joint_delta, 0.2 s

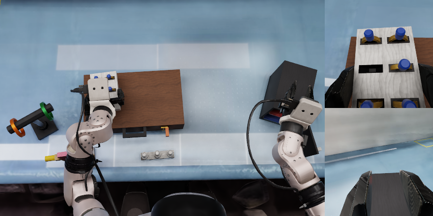R joints -8 -76 12 -21 77 -3 -46, 350 -314 213, 93 -37 -9, -37 -93 0, 32. L joints -38 34 3 -9 -86 71 65, 369 192 117, 72 9 -69, 13 -99 0, 74. Camera 98 33 940, 27 0 -96, 0 -100 0

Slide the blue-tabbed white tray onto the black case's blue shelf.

R500500500500500500500501 L444430457529487489593458
